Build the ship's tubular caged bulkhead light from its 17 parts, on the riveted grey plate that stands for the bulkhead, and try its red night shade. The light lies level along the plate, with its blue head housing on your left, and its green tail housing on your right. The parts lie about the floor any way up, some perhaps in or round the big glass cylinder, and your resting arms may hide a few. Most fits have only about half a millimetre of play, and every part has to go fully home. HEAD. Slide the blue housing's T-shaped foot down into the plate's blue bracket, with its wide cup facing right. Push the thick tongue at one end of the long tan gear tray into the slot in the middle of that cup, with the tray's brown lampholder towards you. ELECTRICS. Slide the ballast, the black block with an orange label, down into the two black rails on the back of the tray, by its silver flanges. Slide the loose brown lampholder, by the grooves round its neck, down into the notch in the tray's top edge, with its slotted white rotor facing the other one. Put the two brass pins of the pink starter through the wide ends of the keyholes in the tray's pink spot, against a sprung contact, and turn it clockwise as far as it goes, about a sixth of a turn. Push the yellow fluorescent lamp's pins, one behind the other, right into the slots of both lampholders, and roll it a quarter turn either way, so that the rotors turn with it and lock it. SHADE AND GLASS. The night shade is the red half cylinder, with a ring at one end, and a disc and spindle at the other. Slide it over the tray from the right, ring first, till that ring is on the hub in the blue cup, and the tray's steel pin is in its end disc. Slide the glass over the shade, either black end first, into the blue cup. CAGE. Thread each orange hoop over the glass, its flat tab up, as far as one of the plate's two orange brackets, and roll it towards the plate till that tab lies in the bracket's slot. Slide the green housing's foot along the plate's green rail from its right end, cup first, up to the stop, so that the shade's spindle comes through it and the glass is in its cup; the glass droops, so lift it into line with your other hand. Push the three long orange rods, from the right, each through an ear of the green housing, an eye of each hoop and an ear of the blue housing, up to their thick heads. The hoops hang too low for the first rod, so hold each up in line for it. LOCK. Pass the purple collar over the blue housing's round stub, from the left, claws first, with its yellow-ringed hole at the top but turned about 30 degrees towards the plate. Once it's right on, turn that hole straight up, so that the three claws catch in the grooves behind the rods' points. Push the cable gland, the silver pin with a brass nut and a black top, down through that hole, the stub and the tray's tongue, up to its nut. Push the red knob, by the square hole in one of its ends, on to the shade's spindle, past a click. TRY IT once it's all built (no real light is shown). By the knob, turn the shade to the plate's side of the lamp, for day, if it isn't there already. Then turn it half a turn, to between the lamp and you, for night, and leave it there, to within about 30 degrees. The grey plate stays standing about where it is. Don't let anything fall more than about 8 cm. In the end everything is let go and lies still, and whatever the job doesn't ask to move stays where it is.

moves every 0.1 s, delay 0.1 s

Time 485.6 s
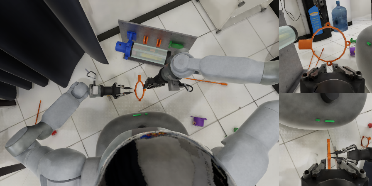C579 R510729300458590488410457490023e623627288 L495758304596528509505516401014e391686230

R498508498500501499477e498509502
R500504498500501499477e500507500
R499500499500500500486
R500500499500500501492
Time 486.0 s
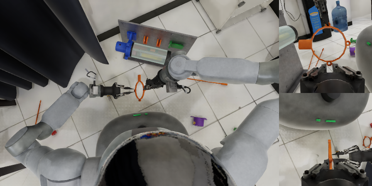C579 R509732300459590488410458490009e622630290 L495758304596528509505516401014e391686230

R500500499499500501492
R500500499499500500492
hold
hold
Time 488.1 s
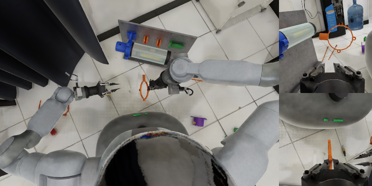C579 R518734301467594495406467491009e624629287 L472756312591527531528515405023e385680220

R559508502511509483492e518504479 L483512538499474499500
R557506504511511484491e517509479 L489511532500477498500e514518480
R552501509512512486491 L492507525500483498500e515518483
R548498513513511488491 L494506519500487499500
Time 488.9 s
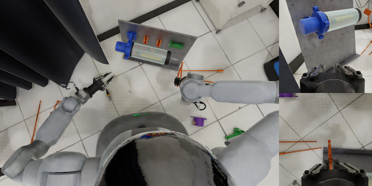C579 R558734315510593536402504517009e633629277 L462762330568526569568514428023e391686211

R505484544510507499491e494502509
R485485544507504500491
R466490532504500500491
R458495520
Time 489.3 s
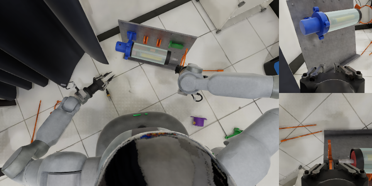C579 R557729331515587547403503525009e630629281 L462762331568526569568514428023e391686211

R461499511
R469499509
R484499505
R494499502e493495506
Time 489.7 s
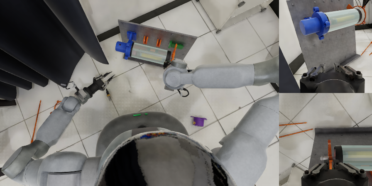C579 R543728335514587548403502524009e619630292 L462762331568526569568514428023e391686211

Re498494502
hold
hold
hold
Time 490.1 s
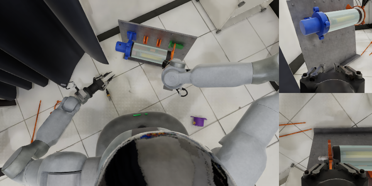C579 R543728335514587548403502524009e617629294 L462762331568526569568514428023e391686211

hold
R499501501
R498502501501501501491
R495502501
R493502501e489492509
R491501502e487489511
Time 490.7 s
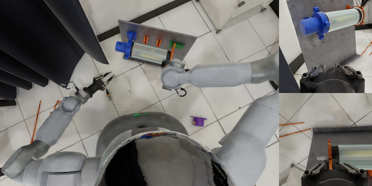C579 R542729335514587548403501526009e616629295 L462762331568526569568514428023e391686211

R492499503
R489500503
R486499504
R478498506
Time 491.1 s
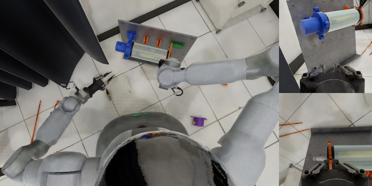C579 R538728336514587548403501526009e611627298 L462762331568526569568514428023e391686211

R472499507e471495518
R469499508e468493519
R470498510
R471499508
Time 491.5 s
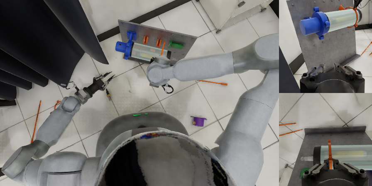C579 R528728339514587548403501526009e600626304 L462762331568526569568514428023e391686211

R469498508
R469499508
R469499508e468494512
R470499508e467492510
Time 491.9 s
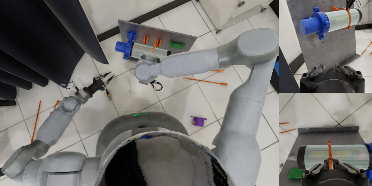C579 R516728341514587548403501526009e589626309 L462762331568526569568514428023e391686211

R471497510
R476492507
R479485505
R488489504
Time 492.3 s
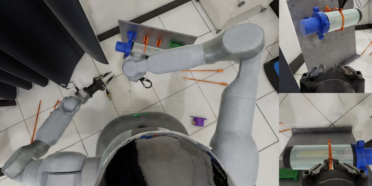C579 R506726344514587548403502526009e579624311 L462762331568526569568514428023e391686211

R495494503e495493501
R497496503e497494500
R497496503
R497497502
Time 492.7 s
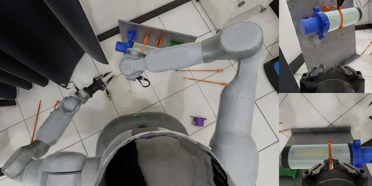C579 R505725344514587547403502526009e577622311 L462762331568526569568514428023e391686211

R498497503
R498497503
R498497502
R498498502
R498498501
R499499501
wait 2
R499502500501500500492
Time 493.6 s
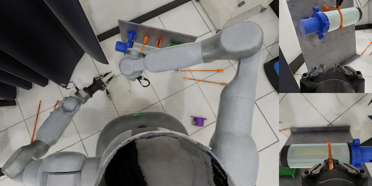C579 R504724344514587548403501525009e577622311 L462762331568526569568514428023e391686211

R498505499503500500492
R498508498504500500492
R499510497503500500491
R502507498493500502492
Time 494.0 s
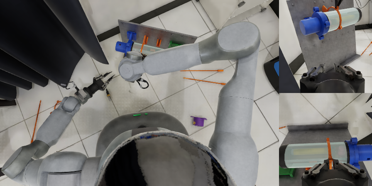C579 R503725345513584552403499526009e576623312 L462762331568526569568514428023e391686211

R504502501484499504492
R509499507482502505492
R509499507482503504492e516496496
R508502504486502503492e507494498
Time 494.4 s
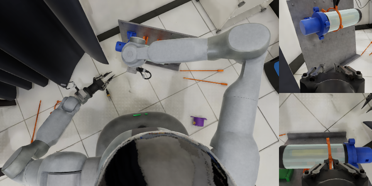C579 R502724346507593535403499524009e582623311 L462762331568526569568514428023e391686211

R507501505491502502492
R507504500492501501492
R506504500492501501492
R506505500491502501492
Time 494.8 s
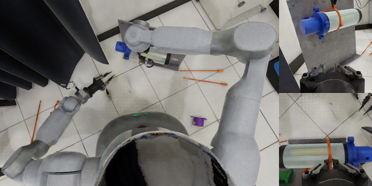C579 R503722349504597522403499524009e584621310 L462762331568526569568514428023e391686211

R506505501490502502492e499498500
R507506504487501503492e498500501
R509507507484501503491
R509507508486502502491
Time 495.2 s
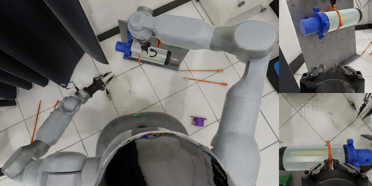C579 R503722349500600506403499523009e583621310 L462762331568526569568514428023e391686211

R509507510490503501491
R509507508495503500491
R510507508499503499491e499499500
R511507506e500497500
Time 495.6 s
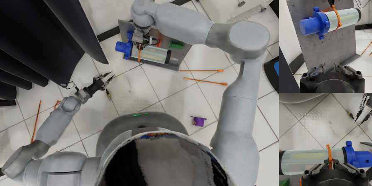C579 R502722350497600493403499524009e581624311 L462762331568526569568514428023e391686211

R512506506501502498491
R512506506501502498491
R512506506501502498491
R512506506
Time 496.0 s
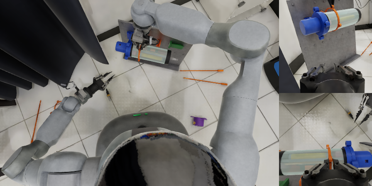C579 R502722350497600494403498524009e581623311 L462762331568526569568514428023e391686211

R512506506
R512506506
R512506506
R512506506
R512506506
R512506506500502498491
R511507503508502496491
R511508499516502495491
R511508495520500495491
R510508491520500495491
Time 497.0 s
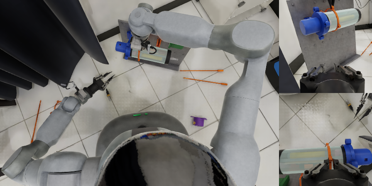C579 R502723350499600510403497525009e582621310 L462762331568526569568514428023e391686211

R509508489516500495491
R507509487512500496491
R506508490505500497491
R505507492
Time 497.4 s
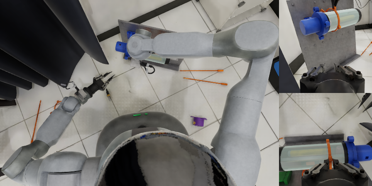C579 R503724348502594533403494524009e584618309 L462762331568526569568514428023e391686211

R506506496
R506507495
R506507495
R504505495
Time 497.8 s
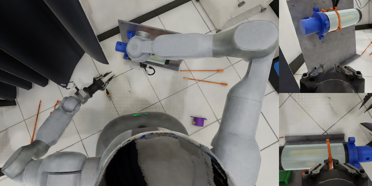C579 R503724348503594534403495524009e584618310 L462762331568526569568514428023e391686211

R502504497
R501503498
R501502499
hold
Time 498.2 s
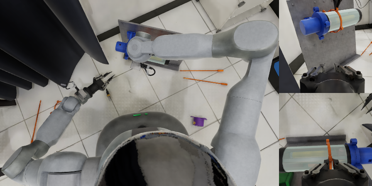C579 R504725347504594533403496524009e583618310 L462762331568526569568514428023e391686211

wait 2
R500501499502500500492
R501501498505500499492
R500500500497500501492
R500498503488500504492
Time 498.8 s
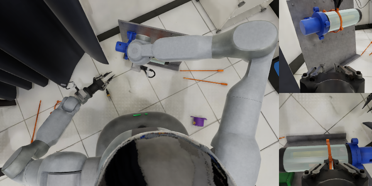C579 R504726345504595532403497523009e584618309 L462762331568526569568514428023e391686211

R501495509490502504492
R502496508493502503492
R500497506494500503492
R501497507494501503492
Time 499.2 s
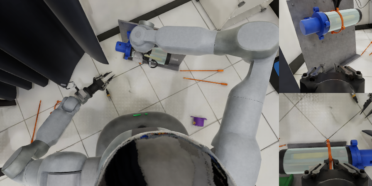C579 R505725347501598519403496524009e586619309 L462762331568526569568514428023e391686211

R501497507493501502492
R501496507493501502492
R502499510486501504492
R503502513479501506492
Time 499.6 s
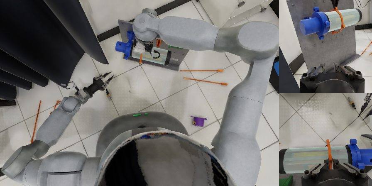C579 R505724349498600506403496524009e586621309 L462762331568526569568514428023e391686211

R502502513488503504492
R500502508
R499501502
R500501502
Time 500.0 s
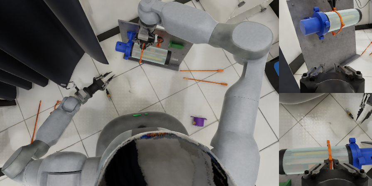C579 R506724352494599491404496526009e583625310 L462762331568526569568514428023e390686211

R500501502
R500501502
R500501502
R500501502
R500501502
R500501502
R500501502
R500501502
hold
R500501502501500500514 L486506491495495500500
R500501502501500500511 L473511483490490500500
R501489501500500500508 L458518471485485501500
R502476502 L451519467482481501500
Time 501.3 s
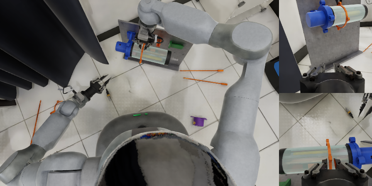C579 R506724352494599490404497526018e584623310 L452766324557535574578504438023e387680205

R504458504502500501500 L448521463480480502500
R507449503504500502500e516466490 L449519464480479501500e488469475
R524458494516500508500e560468470 L449519464479478501500e491472477
R542473484527499513500 L448520464478477501500
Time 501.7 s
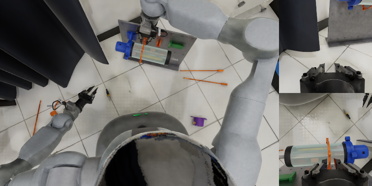C579 R508709354490600498404491526018e592616305 L432775309535556575593491463023e381668196

R554491468528497515500 L448518466479477501500
R550498466529497515500 L448519466479477501500
R549504465529497515500 L448520465478478502500
R548506465528496516500e569543387 L446520466479478502500e501495491
